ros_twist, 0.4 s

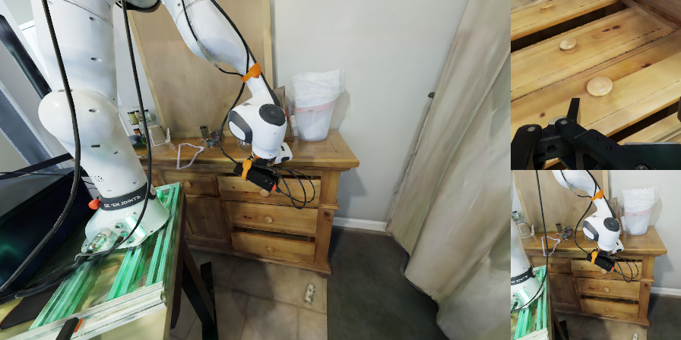R 416 62 -58, 1 52 -86, -66 65 38, 87. Camera 247 -493 299, 24 86 -46, 94 -32 -10

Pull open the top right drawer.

twist: {linear: {x: 0.011, y: 0.018, z: -0.083}, angular: {x: 0.09, y: -0.05, z: 0.14}}
gripper: {position: 0.087}
